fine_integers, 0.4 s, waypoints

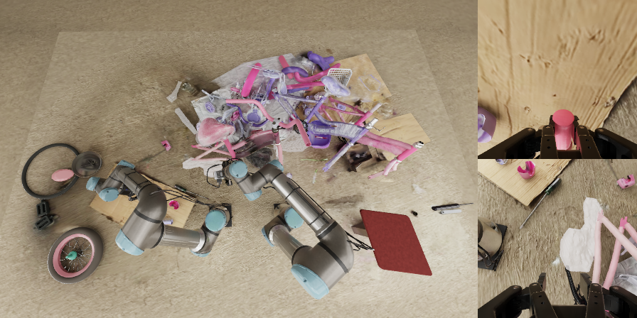R 261 175 232, 9 26 -96, 97 18 14, 54. L 178 733 51, -13 -48 -87, 97 -26 0, 25. Camera 94 113 1248, 25 -3 -97, -3 -100 2
26096,17462,23249,-19169,-23321,-3961,5383,17772,73343,5129,21923,16805,-5826,2500

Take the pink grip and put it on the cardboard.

26091,17455,23223,-19165,-23316,-3956,5417,17770,73247,2984,21905,16808,-5855,1
